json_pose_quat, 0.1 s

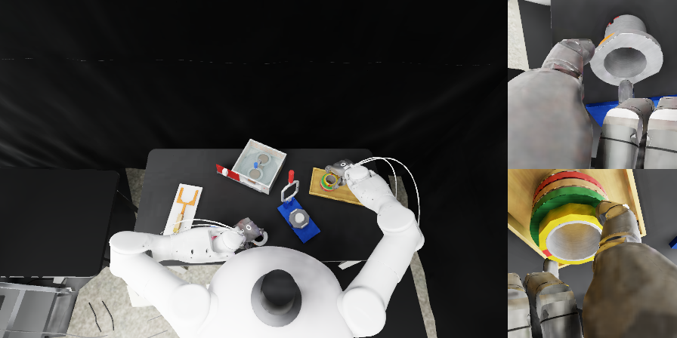R 563 -317 67, 0 -1 -100, -98 -21 0, 67, tips -49 -63 197, -45 -140 197, -18 -80 94, 2 -80 88, 23 -81 82. L 270 62 100, 0 0 -100, 80 -60 0, 44, tips -43 75 196, -42 127 197, -17 77 97, 3 78 91, 24 78 85. Camera 8 50 1295, 45 1 -90, 0 -100 -1
{"right": {"position": [0.563, -0.317, 0.067], "rotation": [0.004, 0.777, -0.630, 0.001], "gripper": 0.067, "thumb": [-0.049, -0.063, 0.197], "index": [-0.045, -0.140, 0.197], "middle": [-0.018, -0.080, 0.094], "ring": [0.002, -0.080, 0.088], "little": [0.023, -0.081, 0.082]}, "left": {"position": [0.270, 0.062, 0.100], "rotation": [0.001, 0.894, 0.449, -0.001], "gripper": 0.044, "thumb": [-0.043, 0.075, 0.196], "index": [-0.042, 0.127, 0.197], "middle": [-0.017, 0.077, 0.097], "ring": [0.003, 0.078, 0.091], "little": [0.024, 0.078, 0.085]}}

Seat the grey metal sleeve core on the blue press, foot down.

{"right": {"position": [0.562, -0.319, 0.066], "rotation": [0.005, 0.777, -0.630, 0.003], "gripper": 0.070, "index": [-0.045, -0.139, 0.197]}, "left": {"gripper": 0.046, "index": [-0.042, 0.126, 0.197]}}
